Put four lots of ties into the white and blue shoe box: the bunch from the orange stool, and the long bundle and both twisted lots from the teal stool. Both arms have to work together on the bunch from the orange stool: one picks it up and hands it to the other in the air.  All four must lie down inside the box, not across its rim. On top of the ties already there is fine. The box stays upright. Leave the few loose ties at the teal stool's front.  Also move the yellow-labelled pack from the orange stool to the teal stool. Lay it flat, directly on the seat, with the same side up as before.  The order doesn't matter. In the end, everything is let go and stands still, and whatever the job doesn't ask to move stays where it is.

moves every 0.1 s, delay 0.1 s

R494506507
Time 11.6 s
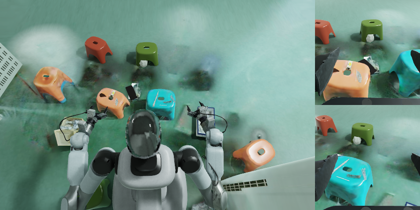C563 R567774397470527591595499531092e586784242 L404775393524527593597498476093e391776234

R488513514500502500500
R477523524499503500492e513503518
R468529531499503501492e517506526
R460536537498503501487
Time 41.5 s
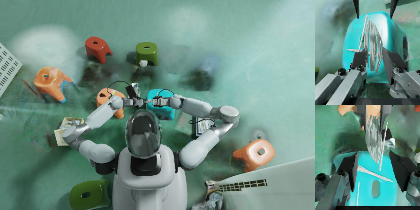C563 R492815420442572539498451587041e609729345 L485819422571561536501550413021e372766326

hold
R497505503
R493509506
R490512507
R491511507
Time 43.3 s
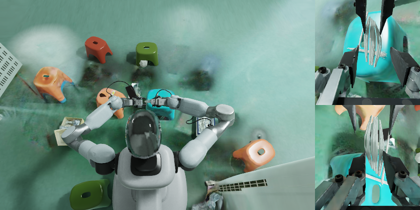C563 R491821424443572541501451587022e606733348 L483818422570561537502550413043e371765325

R546515503494515503500 L467502509496490497500
R557524505493519502500 L456513518494484496500
R560528506493520502500e518516471 L451519525493480495500
R563531507492521503500e516518472 L447526529492478494500
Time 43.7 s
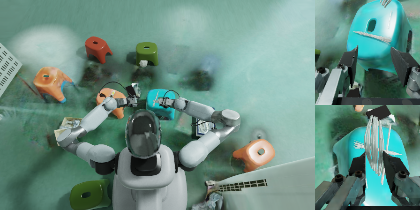C563 R510828426451574546522459588022e612735340 L469820427566560545520543412044e367764319

R564531508492522504500 L447528531492477494500e503515487
R565531510493522503500 L446530532491476495500e507518490
R565531509493521502500 L450529532491477494500
R565531507492521502500 L450528533492477493500
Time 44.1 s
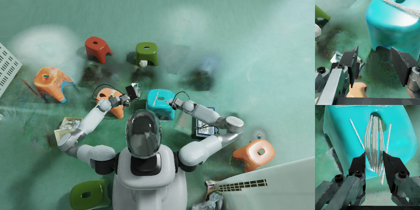C563 R535841429462577551550471581022e617740330 L447831439554561557551531419044e368769315

R565530506492521503500 L447529533492476493500
R565531500493522502500e505512483 L448530531491477494500
R566531495493522502500e505513482 L448530532491477494500
R562531486492521503500 L448529533492477494500
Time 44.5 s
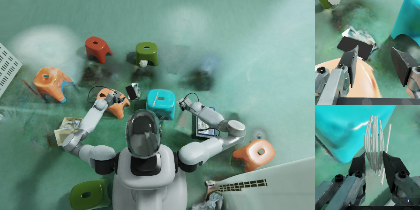C563 R560853430475582552573482565021e620743325 L427843452540564565576516438044e373774317

R564529484492521502500 L447528533492477494500
R564530480492521502500 L451528530493479495500
R563530480492521502500 L454528528494482495500
R564530479493521502500 L464528521495487496500
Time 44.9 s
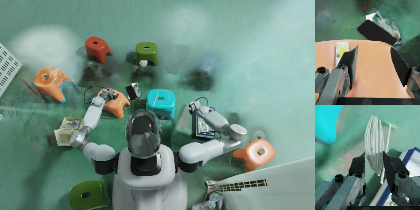C563 R584865424486587547590492542021e621745319 L407854464525568568592504462044e381779324

R564529480493522502500e501510489 L469526517497491498500
R563531479493521502500e499513492 L480520511499496499500
R561532481493520502500 L487517506
R550538484497516502500 L493510502
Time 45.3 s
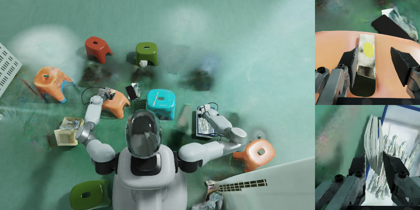C563 R608877416496591541599498515021e621749316 L397862470521570569596500471044e388779332

R540542488501513501500 L498504500
R524551490504508500500
R514555494506504500500 L503499501
R506552495505502500500 L502499501
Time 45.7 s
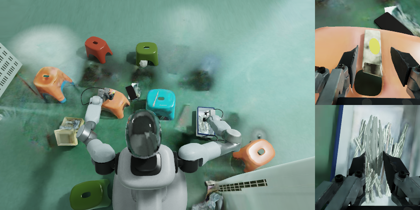C563 R621894413500589545600501500021e617759318 L395864470520570568596500472044e389779334

R507545495504501499500e475540503 L502499501
R506529497503501499500e481529500 L502499501
R505519497 L502500501
R505508500501501499514 L502500501
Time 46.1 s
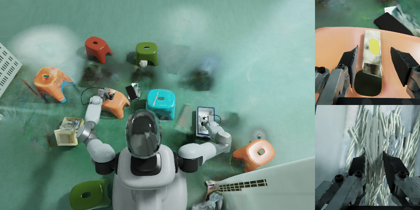C563 R621910411500587549600501499021e609772320 L395864470520570568596500472044e389779334

R502503501500500500512 L502500500
R501501500500500500509 L502500500
L502500500
hold
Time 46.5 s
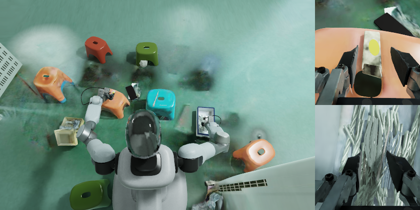C563 R622911411501587549600500498032e607773320 L395864471520570568596500471044e389779334

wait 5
R499490500498500500500 L500505500
R498479500496500500500 L499509501500502500500
R495460505495500501500 L498511500
R490450506493500501500 L495510501
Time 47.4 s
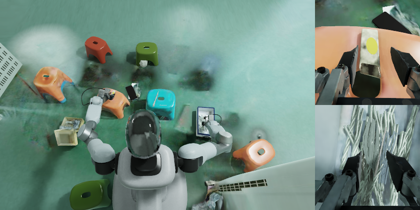C563 R623906410502589545600499498032e611768319 L396866471522570568595500470044e390779335

R479445511494500501500 L497509500499500500477
R469445514495500502500 L499507500499501500477
R454453518498501502500 L498502501500500500482
R448458522501502501500e503494498 L498501500500500500493
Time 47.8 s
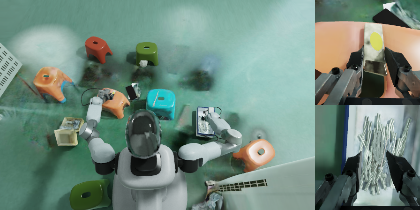C563 R617887413503593537600499495032e618757317 L395869471522570568595500469028e392778338

R438466521502502501500 L499501500500500501493
R436469522502502501500 L499500500500500500493
R433471521502502501500 L500492500500500500504
R435469525503503501500 L500483500
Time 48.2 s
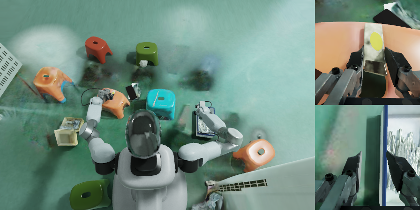C563 R595874421505592538599498490032e617757319 L395869471522570567595500469028e392778337

R436469524504503501500 L499480501501500500490
R436469524504503501500 L499481502
R437469523503503501500 L500491500500500500504
R437468524503503501500 L499495501
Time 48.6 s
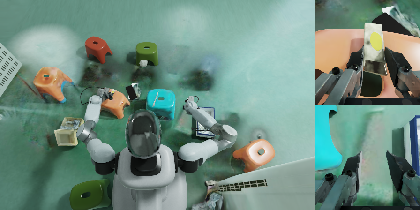C563 R571862429508591541599499484032e611762327 L395863471522570568595500469028e389778335

R438470524503503500500 L498499500
R437472524503503500500 L498499500
R436479524503503501500 L497499500
R438485525503504501500 L497499500
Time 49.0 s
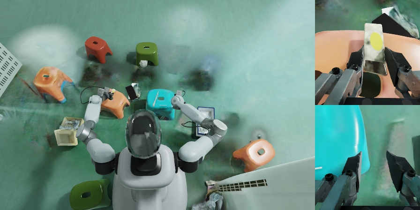C563 R547851438510589544598499479032e598768338 L396862471522570568595500469028e388778334

R439494524502504500500 L497499500
R438498524502504500500 L497499500
R443506522502504499495 L497499500
R449511520502503499495 L498499500
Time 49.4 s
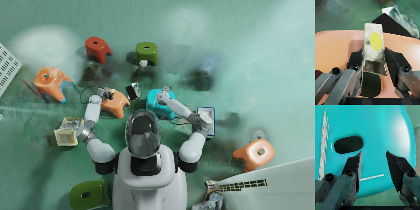C563 R521849447512588547596501473032e579773350 L395862471522570568595500469028e388778334

R460516516501502499495
R470517513
R483516509
R491514505
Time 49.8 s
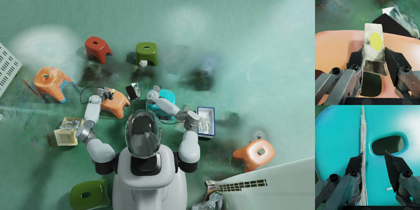C563 R505854452513587548596501471027e562775356 L395862471522570568595500469028e388778334

R498508503
R501504501
hold
hold
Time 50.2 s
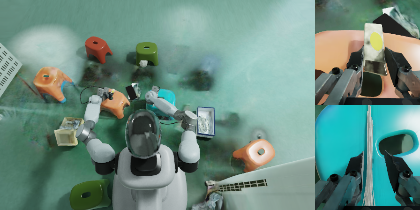C563 R503857453514587547596501471027e558775357 L395862471522570568595500469028e388777334

hold
R499503500
R498505500
R497505499
R498506498
R497507498
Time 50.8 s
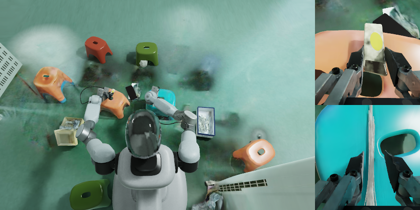C563 R503858453514587548596501471027e557775357 L395862471522570568595500469028e388777334

R497506498
R498506498e498496504
R499507499e498495504
R501506501
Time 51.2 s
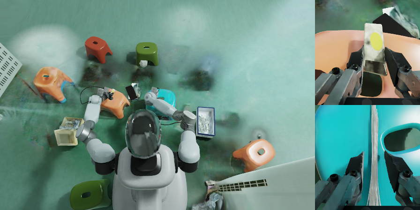C563 R501861452514587547596501471027e556775357 L395862471522570568595500469028e388777334

R502505501
R500505500
R500506500
R499507499
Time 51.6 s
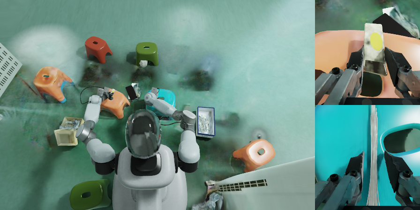C563 R502862453514587548596501471027e556775358 L395862471522570568595500469028e388777334

R500508499
R500500500
R500500500
R499502500
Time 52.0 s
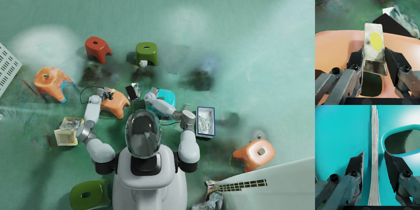C563 R502862453515586548596500471027e555775358 L395862471522570568595500469028e388777334

hold
R500501500501500500473
R500502500501500500473
R500503499500500500481
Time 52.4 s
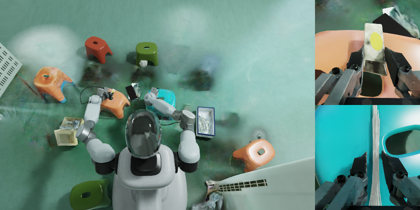C563 R502862454515586549596500471015e555775358 L395862471522570568595500469028e388777334

R499503498499500500490
R500503498499500500490
R500503498499500500490
R500487498
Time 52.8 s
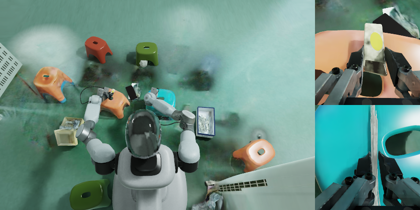C563 R502862454515586549596500470010e555775358 L395862471522570568595500469028e388777334

R500471498
R498474502
R495486504
R498499499
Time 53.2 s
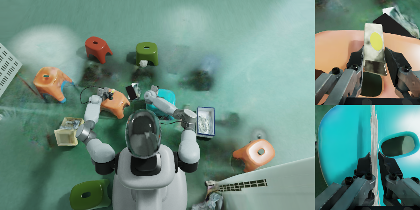C563 R502855454515586548595500470010e558773359 L395862471522570568595500469028e388778334

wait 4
R510497496 L507494499500500500490
R520494493500499501490 L514488498
R537488487499498501490 L530482497
R546484483498497501490 L541480495
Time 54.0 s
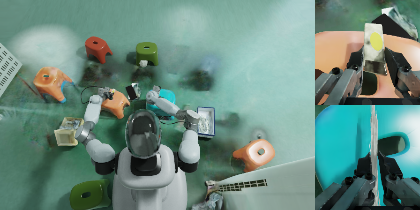C563 R508854451514587548596500471010e565773357 L398860470521571567595500470028e387778332

R556480480 L555481493501500499490
R559480478499497501490 L562481492
R560488477498497501490 L570483491
R561494479498497501490 L572484491
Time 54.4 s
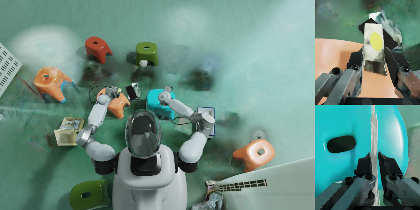C563 R531848444512588545597500474010e587769348 L416854467520571568596501472027e388783327

R560507477498497500490 L569487490501500499490
R561516477498498500490e538492462 L568489489e518511502
R560524476498498500490e533492463 L570493489e519508506
R562527477498498501490 L567495490
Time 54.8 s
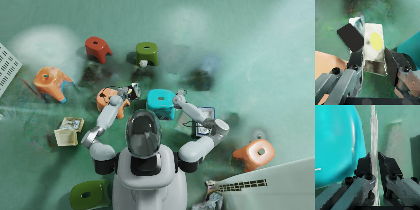C563 R555851435509590544598500479010e604764335 L442850463519571568596500473027e396789326

R563528477498498500490 L569499490
R565530476497498500490 L568503489500500499490
R565531475497498500490 L566506487e531508510
R568530476497499499490 L566506488e530504512
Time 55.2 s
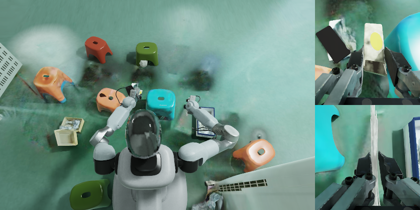C563 R579862427506591542599502483010e615759323 L467850459519570568596500473027e408794329

R567530475497499499490 L559507491501500501490
R567530476497498499490 L556510492
R567531475497499499490 L545513492e523499511
R567531475497499499490 L534515493e514495513
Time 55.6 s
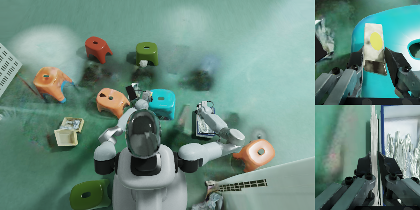C563 R603873419504592539599501487010e620755316 L491853456519570569596500474027e420796332

R557536480500499499490 L520512498
R550541483502500499490 L516509498
R531551486504500499490 L507505500e498492510
R520555491507501498490 L503501501e493489513
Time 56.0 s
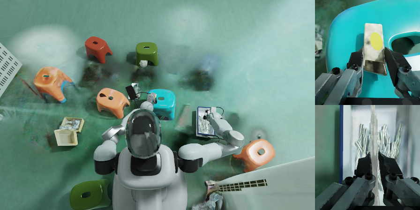C563 R623887413503591542599502489010e619758314 L499858454519570568596500474027e423795335

R509553493507501498490 L499498503
R506548494505500498490
R506532497
R506520497e485520502 Le492489512
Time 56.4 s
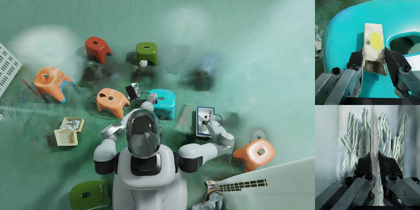C563 R625906412504587550599502489010e611770317 L499858454519570569596500473027e421792338

R507508499500501499514e492511499 Le491487514
R503504500501502500512 L498498502
R501501501500501500510
hold
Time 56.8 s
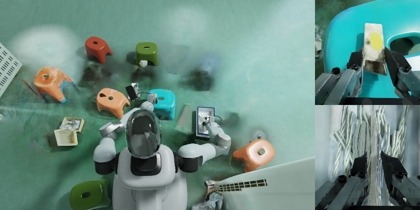C563 R626910411505586550599501489019e608774317 L499858455519570569596500473027e419789341

hold
R502499502
R501499502
hold
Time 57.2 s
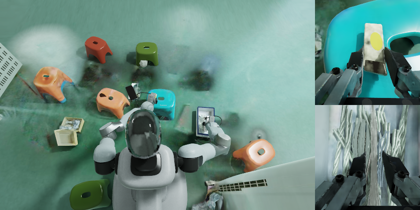C563 R626910411505587550599500489021e608774317 L499858455519570569596501473027e419789341

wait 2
L500503500499499499490
L500506500498499499490
L500505500
L503504500e498492508
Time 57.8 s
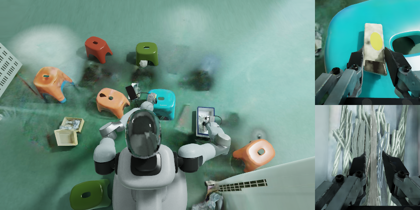C563 R626910411505587550599500489021e608774317 L498859455518571568597500474027e419789341

L503504500e497491509
L499505501
L497507500
L499506499
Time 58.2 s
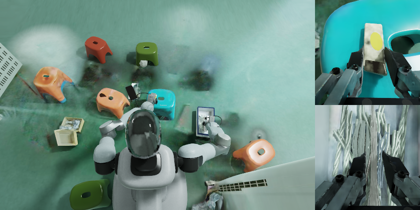C563 R626910411505587550599500489021e608774317 L499861455519571568597499474027e419787344

L500507499
L500508499e499495505
L500500500500500500490
L500500500
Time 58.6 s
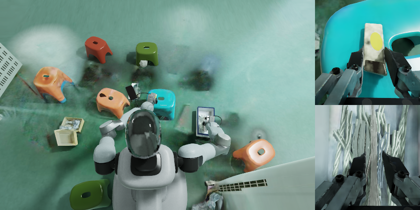C563 R626910411505587550599500489021e608774317 L499860456519570569597499474027e419787344

hold
hold
R500494501 L502499500500500500518
R500488501499500500500 L502498500500500500518
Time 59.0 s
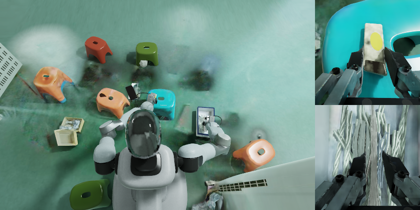C563 R626910411505587550599500488021e608774317 L498860456519570569597499475028e419787344

R500479503498500501500 L502499500500500500515
R499474504497500501500 L502499500500500500506e497494506
R498466506497499501500 L501490498e492492507
R497462506497499501500 L498481498
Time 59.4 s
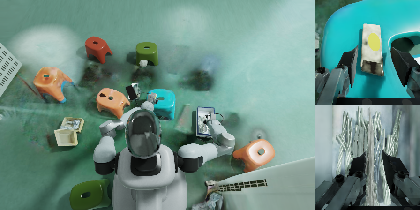C563 R627902412505589546599500488021e613768316 L499860455519571568597499475044e418786344

R497459507497499501510 L494469495
R496459508497499501510 L493460491
R496464508498500500515 L489455491
R498469508499500500510 L488455489e471485501
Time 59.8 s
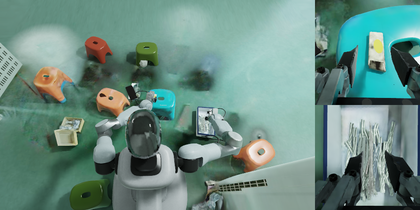C563 R627887414505591541599500488030e619759314 L495848453518571568597500475044e412783345

R497478505499499501514 L490465491e474484503
R499482505500499500510 L492473493
R499491502500500500507 L498489494
R499497500 L500496498
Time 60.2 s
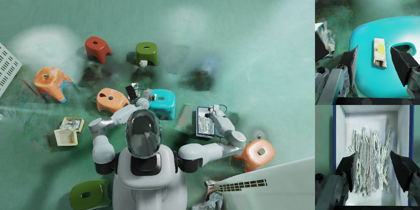C563 R626879416504591540599500488044e621754313 L491836450518570569597499475044e404779345

hold
hold
hold
hold
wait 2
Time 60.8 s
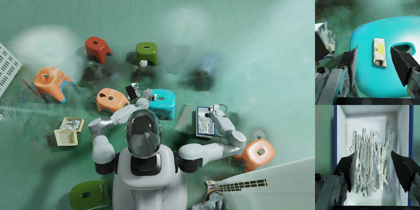C563 R626878416504591540599500488046e621754313 L491835450518570569597499475044e403779345

hold
hold
hold
hold
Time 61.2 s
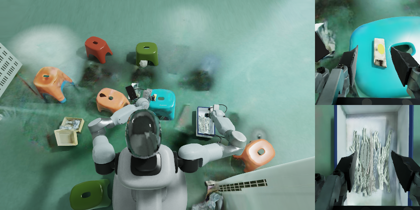C563 R626878416504591540599500488046e621754312 L491835450518570569597499475044e403779345

hold
hold
hold
hold
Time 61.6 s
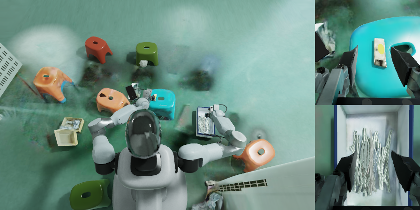C563 R626878416504591540599501488046e621754312 L491835450518570569597499475044e403779345

done
